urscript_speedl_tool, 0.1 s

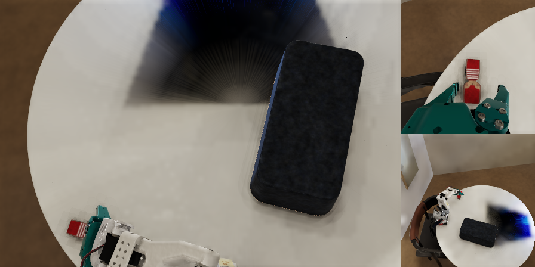R -216 734 83, -45 88 16, 23 -6 97, 53. Camera 775, -7 95 32, 100 7 0

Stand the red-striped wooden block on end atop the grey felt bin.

speedl(in_tool([-0.017, -0.003, 0.014, 0.00, 0.14, -0.03]), a=5)
rq_move(139)
